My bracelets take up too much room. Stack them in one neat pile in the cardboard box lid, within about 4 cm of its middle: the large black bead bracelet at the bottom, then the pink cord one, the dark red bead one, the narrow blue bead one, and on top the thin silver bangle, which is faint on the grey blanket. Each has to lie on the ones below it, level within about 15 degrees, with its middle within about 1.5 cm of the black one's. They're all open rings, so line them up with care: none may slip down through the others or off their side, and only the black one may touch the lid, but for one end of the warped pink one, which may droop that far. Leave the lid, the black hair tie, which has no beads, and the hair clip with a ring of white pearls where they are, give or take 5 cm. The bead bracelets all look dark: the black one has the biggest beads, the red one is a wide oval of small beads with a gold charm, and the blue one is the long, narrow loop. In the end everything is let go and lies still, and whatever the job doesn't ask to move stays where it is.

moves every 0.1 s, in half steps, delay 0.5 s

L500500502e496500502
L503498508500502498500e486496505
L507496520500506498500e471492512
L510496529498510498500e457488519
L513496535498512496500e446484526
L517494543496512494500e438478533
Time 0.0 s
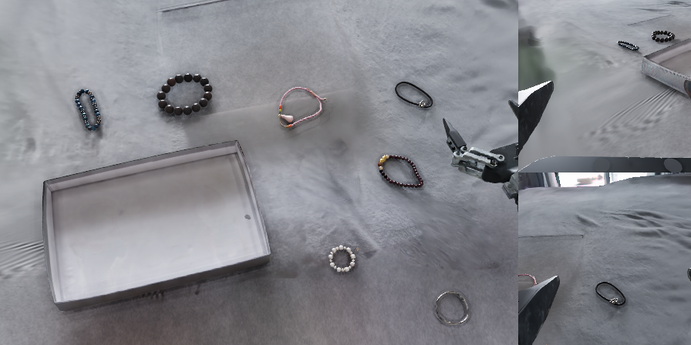C567 R585683352472526593596499529102e617693197 L391681287536524590593498463102e413676145

L524496550494514494500e429472541
L530496556494518494500e421466550
L533502562489518493500e416460560
L535506566488518495500e415454570
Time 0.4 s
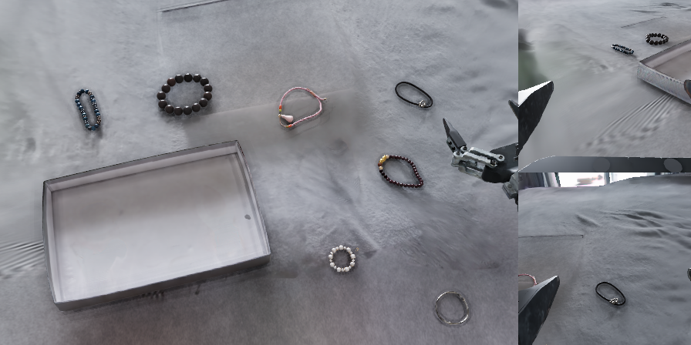C567 R585683352472526593596499529102e617693197 L394680291541524588591497458102e407674148

L543508567486520497500e416446580
L547512569484520497500e420440592
L551516571480520497500e425432602
L555522570478520502500e434426611
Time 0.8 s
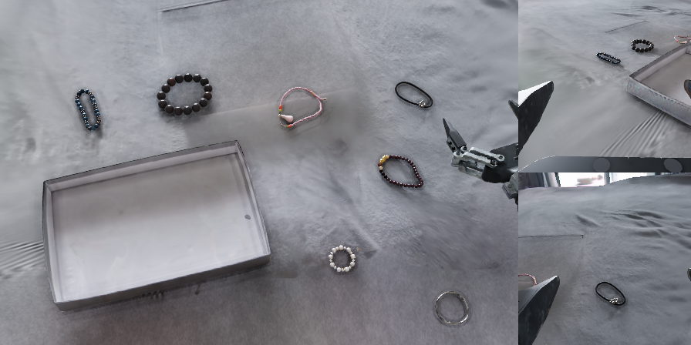C567 R585683352472526593596499529102e617693197 L400678302552525582585491448102e392668157

L557526568478518504500e444422618
L557530566476516506500e457418623
L559536564475516510500e471412632
L559540562475514514500e486410635
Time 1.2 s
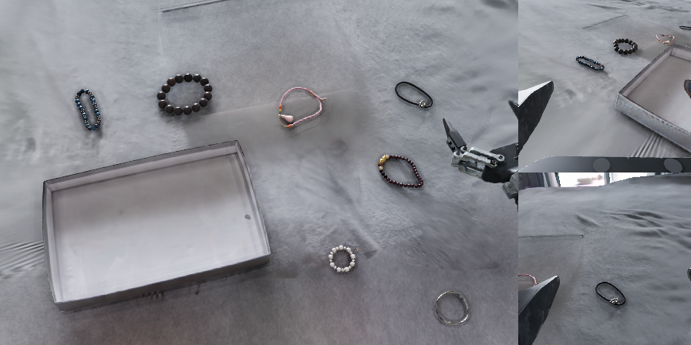C567 R585683352472526593596499529102e617693197 L410679316564531570576483438102e375657175

L556544560475512516500e502410636
L554542558477512518500e518410637
L548544557478510524500e534410634
L546540555480508526500e549416629
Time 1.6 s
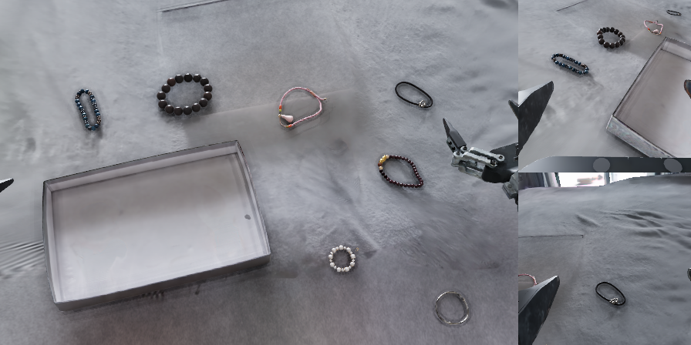C567 R585683352472526593596499529102e617693197 L423683331572543555568474431102e365640200

L546540551482508525500e563418622
L542540549486506527500e574424613
L538536549488504529500e582430602
L535530548490504529500e591438594
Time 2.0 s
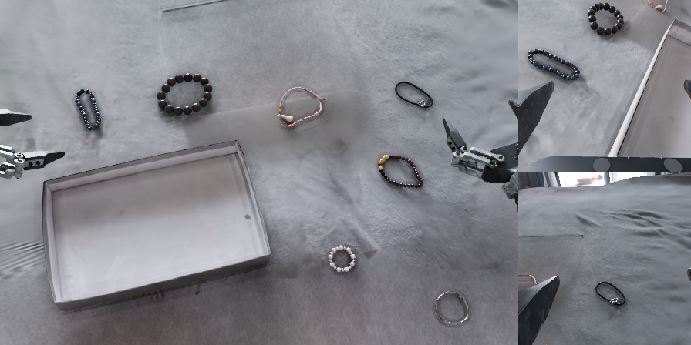C567 R585683352472526593596499529102e617693197 L436691343571559539564469430102e366622228

L535522548494504529500e596444583
L533520546496504528500e597450573
L533514542498504526500e597458563
L531510542500504524500e594464551
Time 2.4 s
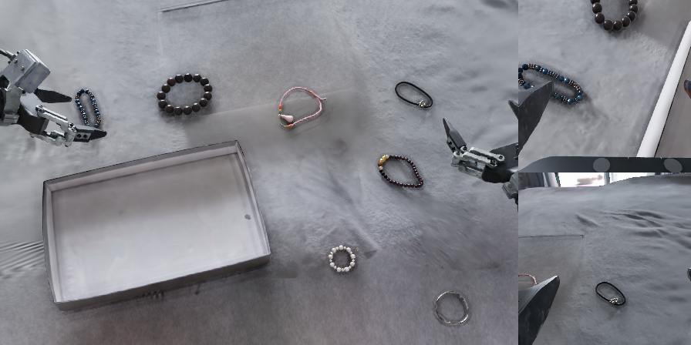C567 R585683352472526593596499529102e617693197 L447699353560575527566472430102e379605253

L529508538502504524500e589472542
L527504534504502522500e583476534
L526502528503502518500e574482527
L522500525503502514500e562486520
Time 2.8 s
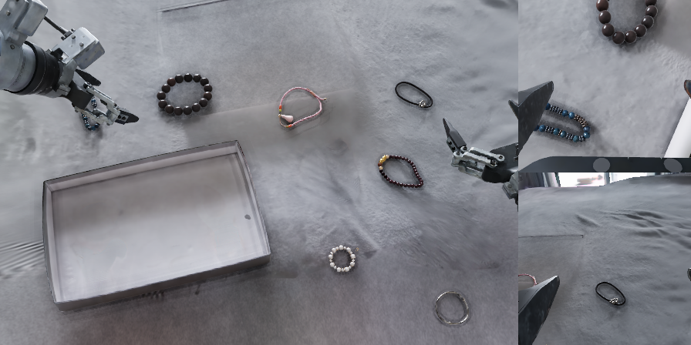C567 R585683352472526593596499529102e617693197 L456703362546586522568482429102e399594270

L518498523503502512500e549490515
L511498517503502510500e537494509
L507498512e520496505
L498500504e508498501
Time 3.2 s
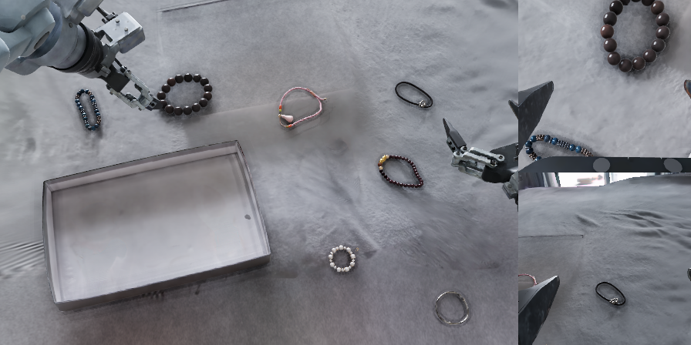C567 R585683352472526593596499529102e617693197 L464705369533592521568493427102e416588278

L496500502
hold
hold
hold
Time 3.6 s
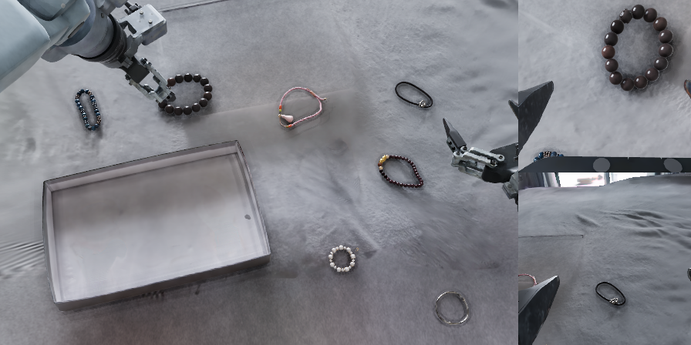C567 R585683352472526593596499529102e617693197 L468705372526594522567499425102e426586281

hold
hold
hold
L507508510500500500460
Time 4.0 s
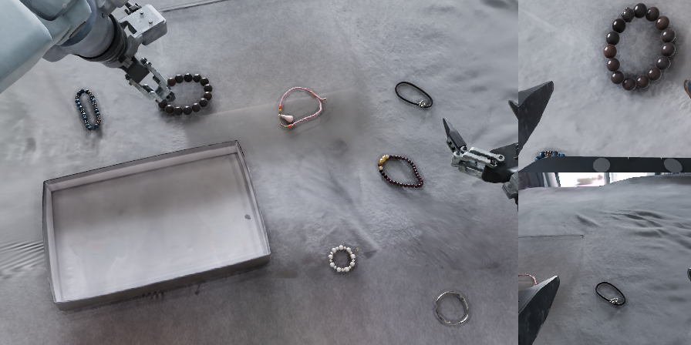C567 R585683352472526593596499529102e617693197 L468705372526594522567499426102e427587281

L513516519500500500460
L517522519500500500460
L519522517500498500462
L517522515500498500474
L513522513500500500486
L509524509
L509522507
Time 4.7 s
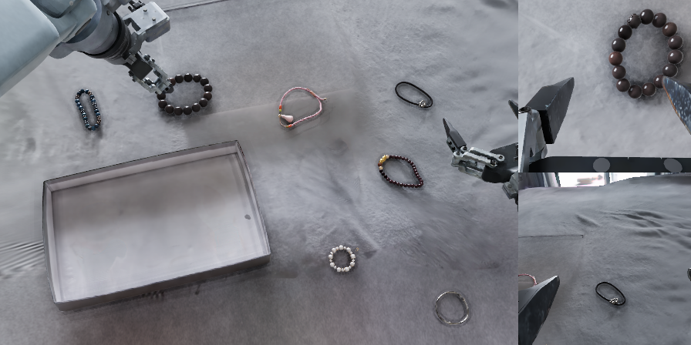C567 R585683352472526593596499529102e617693197 L468707375525594523567500426067e428588283

L508522503
L506522502
L504518498
L504514498
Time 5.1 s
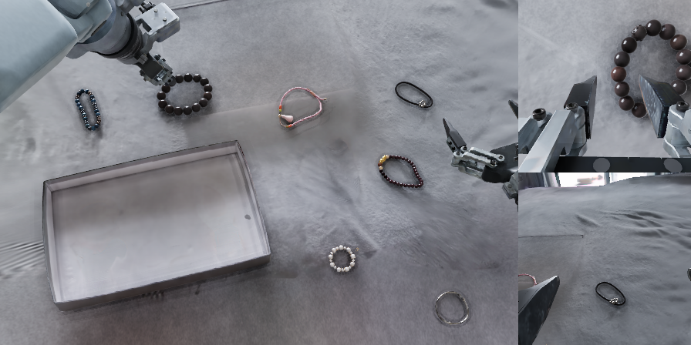C567 R585683352472526593596499529102e617693197 L471711378525594523568501426035e431592286

L504508498500500498466
L504504498498500498466
L504500498498500500478
L502500500500500500487
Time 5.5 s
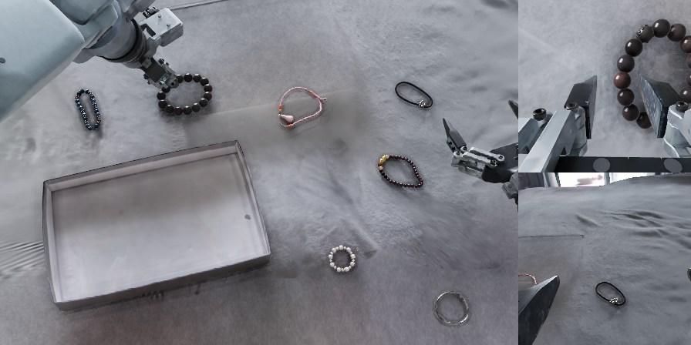C567 R585683352472526593596499529102e617693197 L471715379525594524568501426035e432595288

L504500500500500500487
L504502498500500500487
hold
hold
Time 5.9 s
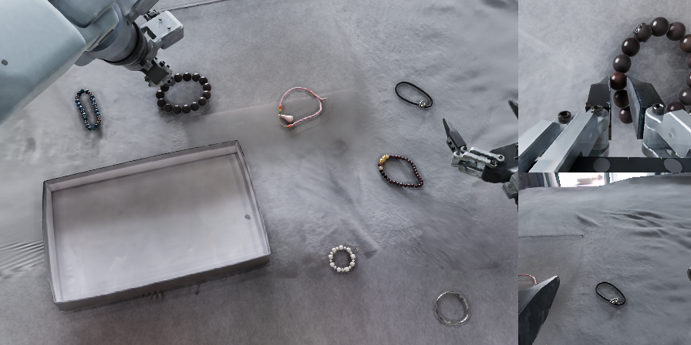C567 R585683352472526593596499529102e617693197 L472716379525594523568500427014e432596288

hold
hold
L500482500
L500464500500498498490
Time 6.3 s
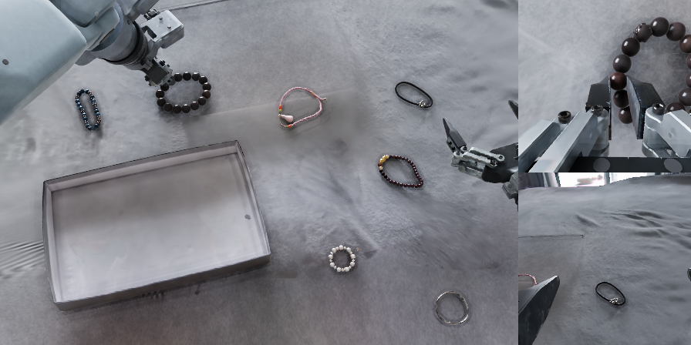C567 R585683352472526593596499529102e617693197 L472716379525594524568501427014e432596288

L497438486500492498490
L494426470500486498490
L489440431500484498490
L485460399500482498490
L483484373498482498490
L485498369498482498490e479430425
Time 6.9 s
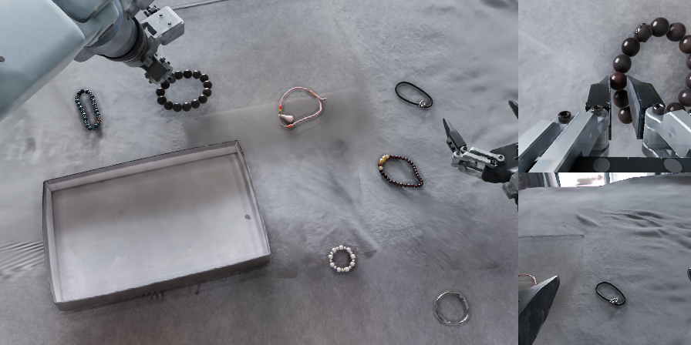C567 R585683352472526593596499529102e617693197 L472712378525594523569500428014e431593286

L480506367496482498490e489436427
L472506368496482500490
L477508371498480498490
L479512371498480498490
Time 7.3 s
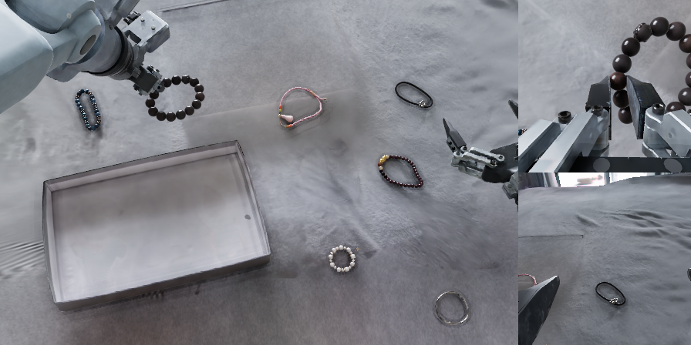C567 R585683352472526593596499529102e617693197 L469701365523593528578499438014e423579275

L484528391496484498490
L486540411496486498490e489494481
L490546449498488500490
L494546476498492500490
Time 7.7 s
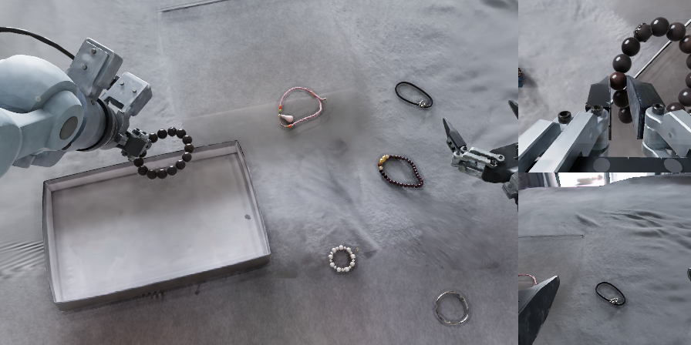C567 R585683352472526593596499529102e617693197 L465701340521593530587497450014e418568260

L498528494
L498512498
L496506496
L496504496
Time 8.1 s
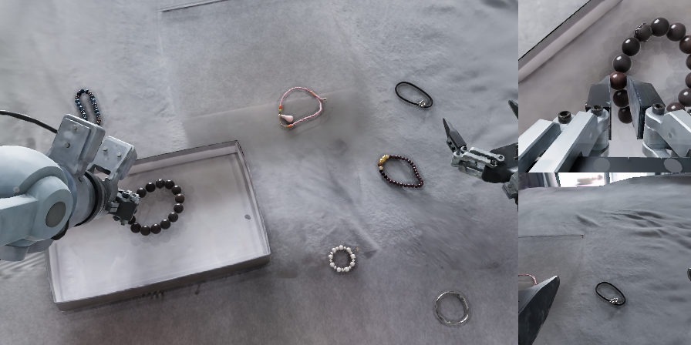C567 R585683352472526593596499529102e617693197 L463707321518593532592495461014e414565253

L496504496
L496504496
L496504496
L496504498
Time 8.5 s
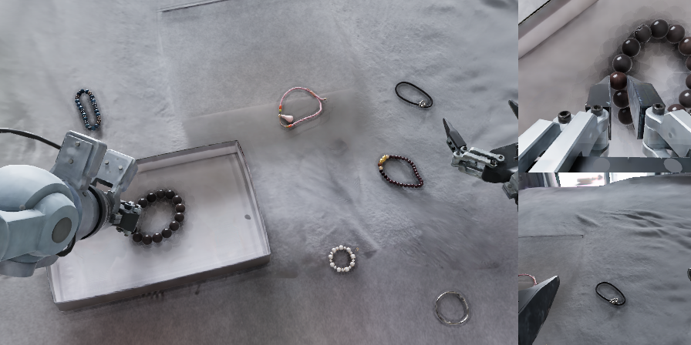C567 R585683352472526593596499529102e617693197 L463711320518593532593495463014e414567256

L496508496506498502490
L496514496512496501490
L500500500500500500490
L500500500500500500490
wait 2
L500500498500500500514
L500500498500500500514
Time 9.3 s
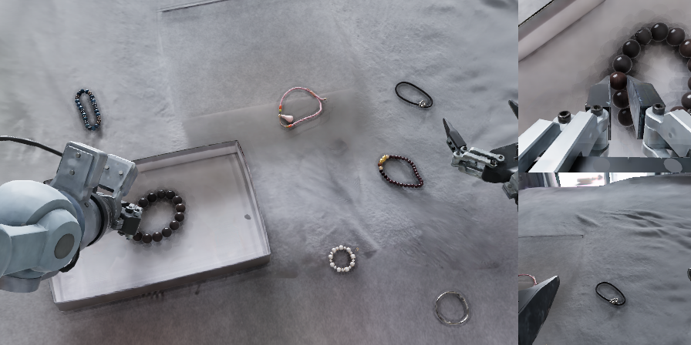C567 R585683352472526593596499529102e617693197 L462712320517591536593497464014e414567256

L500500498500500500511
hold
hold
hold
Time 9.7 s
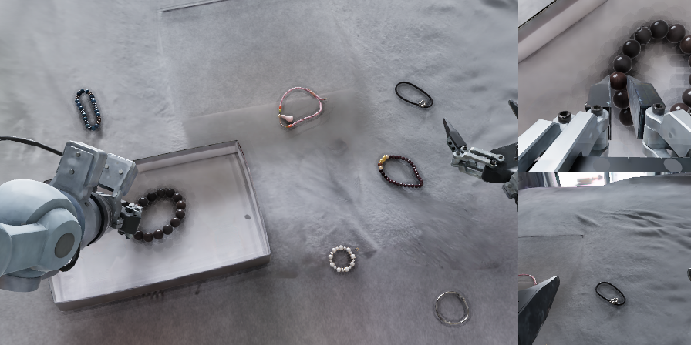C567 R585683352472526593596499529102e617693197 L462712321517591537593497464014e414567256

hold
hold
hold
hold
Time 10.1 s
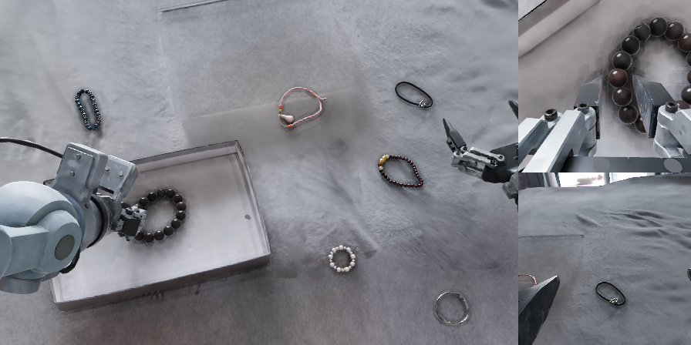C567 R585683352472526593596499529102e617693197 L462712320517591537593497464026e414567256

hold
L500480502
L500458502
L524444520502500500494
L545440537504502498494
L575458567508504497500e524504526
L592480584508502497500e532524560
L604500583
L604508583506502500500
L602510587506502500500e536556582
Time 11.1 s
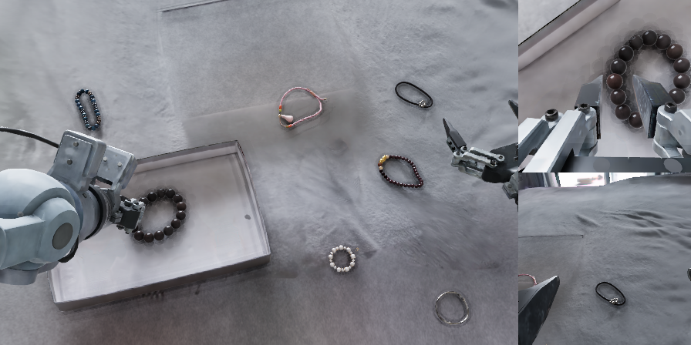C567 R585683352472526593596499529102e617693197 L464704322516592537594497465023e415564253

L602510583504502498500e522568579
L604508585506500494500
L606510585506500496500
L592514576e542568561
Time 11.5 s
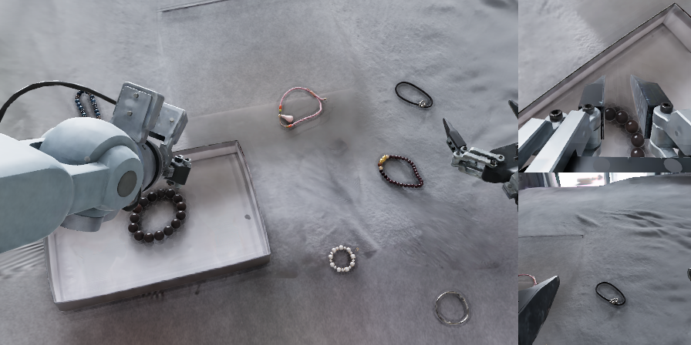C567 R585683352472526593596499529102e617693197 L482701337517590541593499464021e423568262

L581514570504500498500e526574556
L560520548
L542526529504502498500
L519518513e495538518
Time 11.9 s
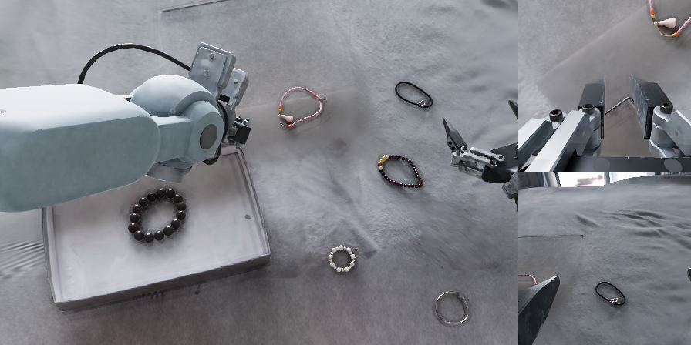C567 R585683352472526593596499529102e617693197 L501703354518588544593499463021e432578277

L508508501e485526511
L506500500
L506498500
L504498500
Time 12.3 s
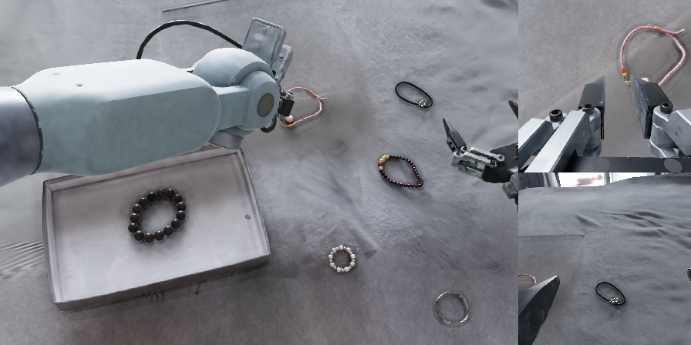C567 R585683352472526593596499529102e617693197 L515707366519587546593500463021e440589286

L504498500
hold
hold
hold
